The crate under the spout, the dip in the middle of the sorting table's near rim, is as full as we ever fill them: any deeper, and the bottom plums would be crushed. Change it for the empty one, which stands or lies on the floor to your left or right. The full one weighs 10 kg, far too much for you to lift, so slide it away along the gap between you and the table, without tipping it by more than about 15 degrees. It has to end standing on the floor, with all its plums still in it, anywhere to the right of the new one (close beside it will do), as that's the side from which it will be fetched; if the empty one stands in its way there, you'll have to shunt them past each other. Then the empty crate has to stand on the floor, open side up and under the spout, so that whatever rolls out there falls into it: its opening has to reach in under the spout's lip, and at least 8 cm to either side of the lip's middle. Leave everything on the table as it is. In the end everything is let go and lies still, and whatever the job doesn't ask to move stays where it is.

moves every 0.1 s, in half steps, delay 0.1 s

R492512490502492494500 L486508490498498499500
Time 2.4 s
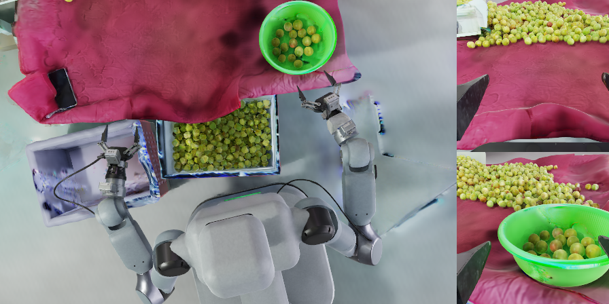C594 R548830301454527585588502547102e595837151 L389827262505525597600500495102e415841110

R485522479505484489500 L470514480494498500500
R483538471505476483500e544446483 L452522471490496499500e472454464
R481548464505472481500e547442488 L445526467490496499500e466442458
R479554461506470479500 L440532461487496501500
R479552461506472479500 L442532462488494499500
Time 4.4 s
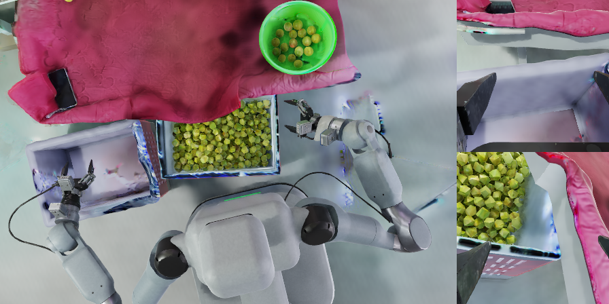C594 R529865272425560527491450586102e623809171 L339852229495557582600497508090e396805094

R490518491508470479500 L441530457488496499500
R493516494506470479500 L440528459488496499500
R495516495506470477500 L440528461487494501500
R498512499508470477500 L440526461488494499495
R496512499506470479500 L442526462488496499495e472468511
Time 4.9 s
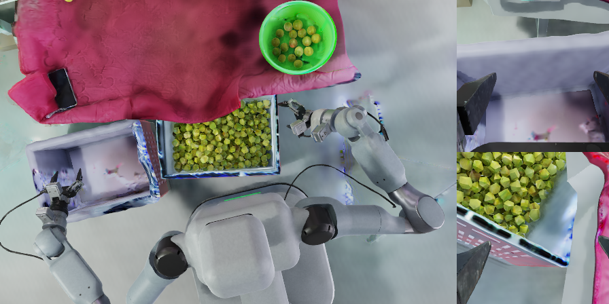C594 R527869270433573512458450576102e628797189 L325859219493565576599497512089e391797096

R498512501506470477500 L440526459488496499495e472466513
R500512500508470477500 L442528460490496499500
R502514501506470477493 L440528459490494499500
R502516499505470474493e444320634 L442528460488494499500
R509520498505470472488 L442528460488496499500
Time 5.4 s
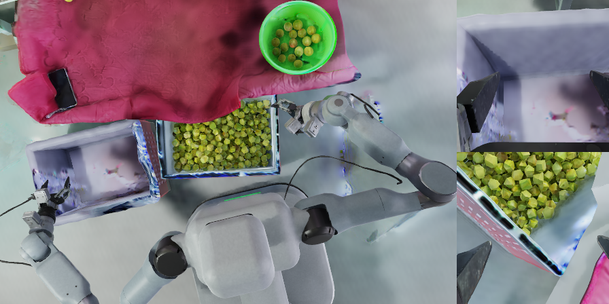C594 R525872270447585501431456557098e626768216 L311865210491572569599498516084e384792100

R501520496504470476492 L442530460488496499500
R497516503506470477488 L441532457488494499495
R495516503506470479491 L443530458488494499495
R497516503506470479485 L443530458488494499495e470480529
R498516506506472477489 L444528460488496499500e469480531
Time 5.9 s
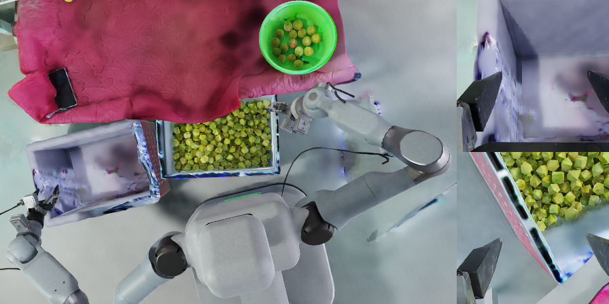C594 R526876270467594494411471534081e610748238 L297872201489579561598499519080e378789106

R497508503504482486493 L466520472492498500500
R497508503503486488487 L469516475494496500500
R501510504504484486488 L469518475494496498500
R497508505504482486491 L469516477494498498500
R499508504503488490500 L477512484
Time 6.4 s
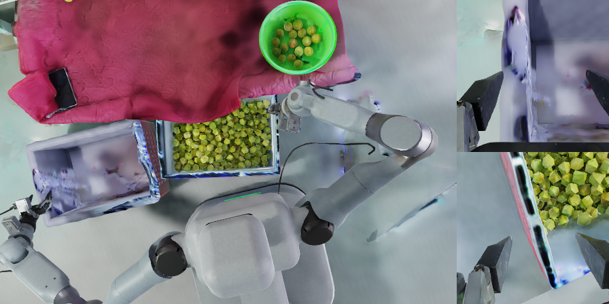C594 R525879271482598493403483517063e598743248 L288877194488583555598499522078e373786111

R497508503502490492487 L481508487496498501500
R499508504503488490487 L485508488
R498506506503488490491 L486508490496498499500
R498506506502490492500 L486508490
R499506504502490492500 L487506494
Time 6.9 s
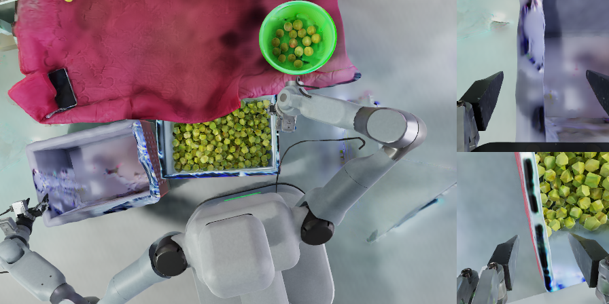C594 R525881271490599493401491507050e590741253 L284879191487584552597500523078e370785114

R499504502502494494500 L491504494
R497506503503490490490 L497502495
R498510506504484486490
R495506505502488492493
R499502504
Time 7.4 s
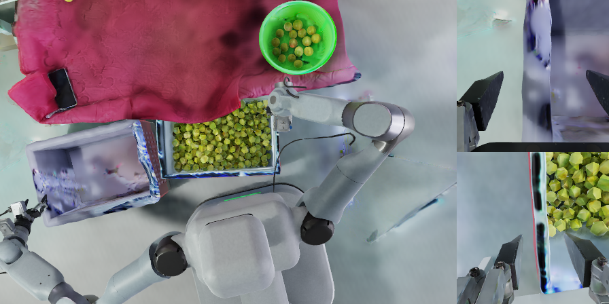C594 R525882272499600494400499497042e583740258 L282879190487584552597500524078e369785115

hold
hold
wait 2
R500518500 L495518511498500499493
R500534500 L493534519498500499493
R501548498 L489546524498500499487
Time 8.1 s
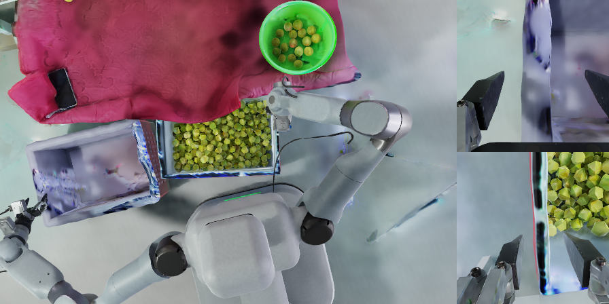C594 R525885272500600495400499496041e582741259 L282881192488584552597500523075e368785117

R500550500 L489550520498498499491
R500534500 L491536510498498501494
R500528500 L492528508498500501491
R499530502 L493528511500500500492
R502530501 L493526511499500502495
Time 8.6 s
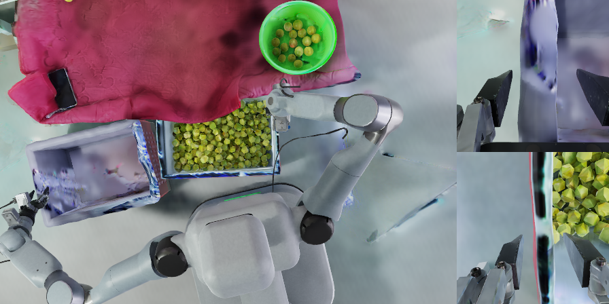C594 R525894272500600494400499496041e579747263 L280890197488584552597499523060e364786125

R501522502 L495522503
R503514503 L497518503498500499494
R508510500 L496514507498500499494
R510508501 L495514503498500499495
R512510501 L495514503
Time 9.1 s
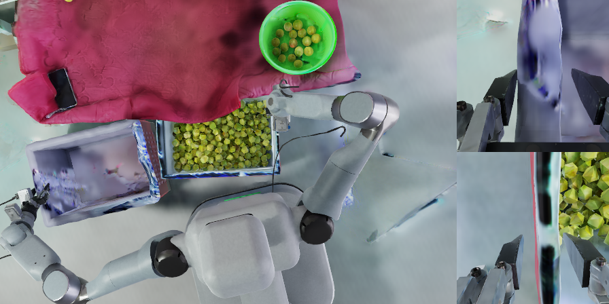C594 R526899272500600494400499496041e578750265 L280895200488585552597499523052e361785131

R510510501 L496514501
R508508500 L496512501e498502508
R506504500 L496508499499498502460e500506500
L498502499499498502460
L502502499500500500460
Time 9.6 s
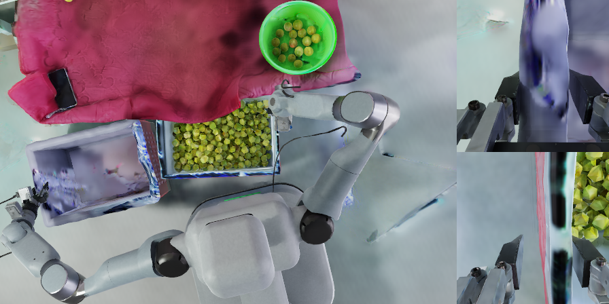C594 R527900272500600494400499496041e578751265 L279897201487585552597500524031e360784135

L502500501500500500479
L502500501500500500487
L502500501500500500487
L500500500500500500487
hold
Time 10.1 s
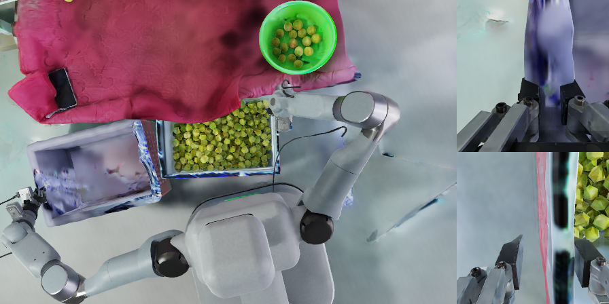C594 R528900272500600494400499496041e578751265 L279897200487585552597500524013e360784134

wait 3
L502488507
L507476512499502504490
L513472528501506504490
L516474541501508504490
L521482547501508502490
L525486546502510501490
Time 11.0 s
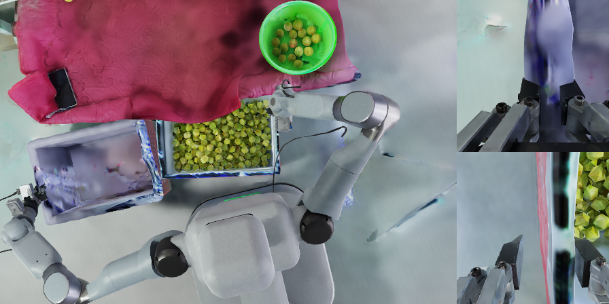C594 R528900272500600494400499496041e578751265 L281894205487585550598503520013e362785130

L527492545502510499490
L527494546502510499490
L529498545502508499490
L529498545502508499490
L528498543502508499504
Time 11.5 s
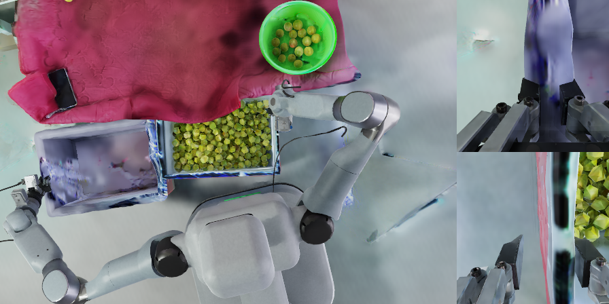C594 R528900272500600494400499496041e579751265 L287893213490585551599503514013e361784132

L526498544503508497500
R509500498 L528500536503506497500
R515502498 L529502524503504495500
R518504494 L530504520503504495506
R520504493 L527506515
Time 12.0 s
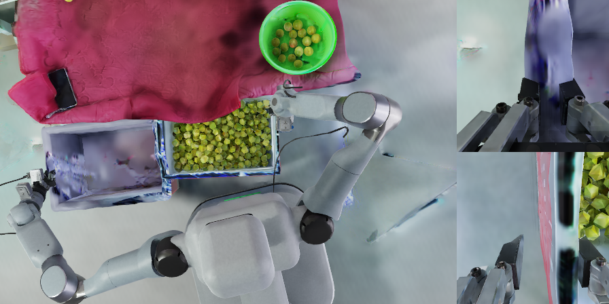C594 R528900273498600495400498496041e580751264 L292895219493585552599501511013e360783134

R525506492 L531506515501502498509
R529506491 L538506512
R534506490 L544504514502506494514
R536506491498500493500 L545502516502508492500
R538506489498500493500 L544502512502508492496
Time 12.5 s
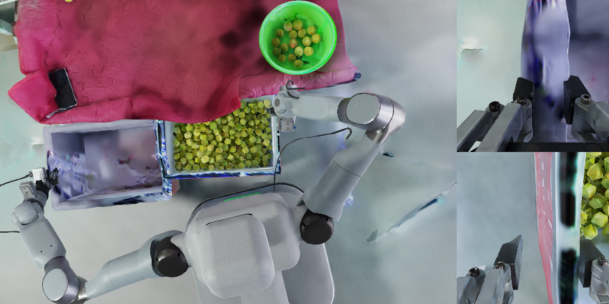C594 R529900273496600496400496496043e582751263 L294895220491585552599503511024e361784132

R542506488498500493500 L543502509502508494488
R547506488498500493500 L547502508502508494489
R547506488498500493500 L553502512502508492494
R545506485498500493500 L553502512502506492495
R545508485498502493500 L553504512500506494500
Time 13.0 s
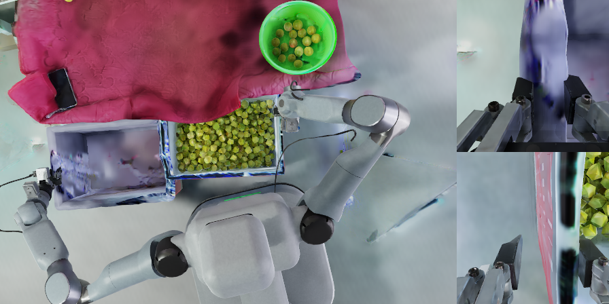C594 R532900273496600496400496495043e585750261 L298895220492585553600503509021e362785129

R545508485496502493500 L553504512500506494500
R546508483496500493500 L552502514502506492506
R546508483496500493500 L553502512502506492500
R548508484496502493500 L553504510500506492500
R548508484498502493500 L555504512500506494500
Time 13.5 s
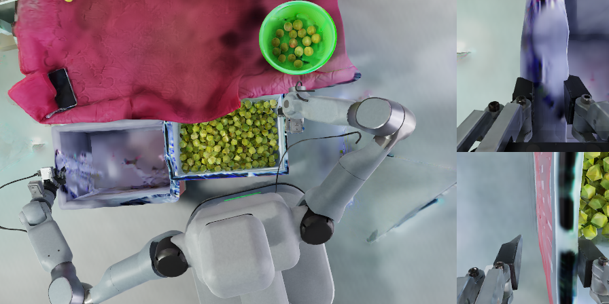C594 R536899272496600496400496495043e588750259 L302895221493585552600503509021e364786125

R548508484498500493500 L552502514502506494500
R548510484496500493500 L553502512502506492500
R548510484496502493500 L551502511502506492500
R548508484496502493500 L551502511500506494500
R550508484496500491500 L553502512500506494500
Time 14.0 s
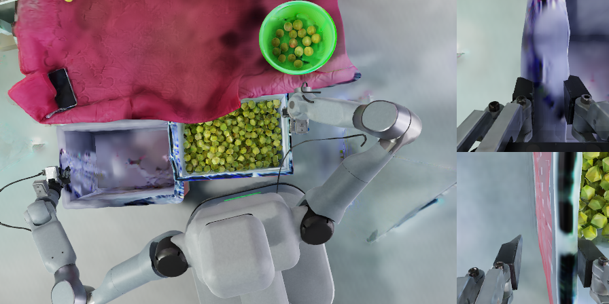C594 R541899271496600496400495495043e591749257 L307895221493585552600503508020e365787123

R552510485496500491500 L554502514502506492500
R550510484498502493500 L554502514502506492500
R552510485498502493500 L554500514502506492500
R552510483496502491500 L556500515502506492500
R552510485496500491500 L556500515502506494500
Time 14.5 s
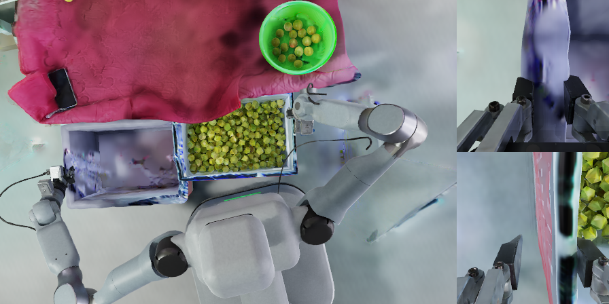C594 R545899271496600496400496495044e595749254 L311895222493585552600503509020e367788120

R552508485496500493507 L556500515502506494500
R552508485496502493500 L558500515502506492500
R552510485498502491500 L559500513502508492500
R549510486498500491500 L557500513502508492500
R548508484496502493500 L556500515500506492500
